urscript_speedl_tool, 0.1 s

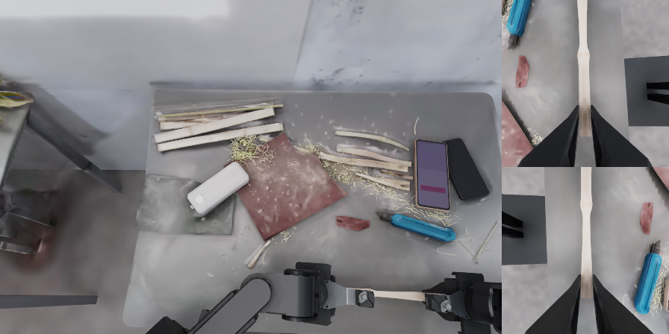R 335 699 -2, -40 91 11, 6 -9 99, 17. L 134 705 10, 46 89 4, -8 9 -99, 17. Camera 764, -2 93 37, 100 3 0

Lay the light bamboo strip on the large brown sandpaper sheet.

speedl(in_tool([0.088, 0.114, 0.007, -0.12, 0.03, -0.03]), a=5) # right
rq_move(255) # right
speedl(in_tool([-0.064, -0.112, -0.047, 0.12, 0.01, 0.01]), a=5) # left
rq_move(255) # left
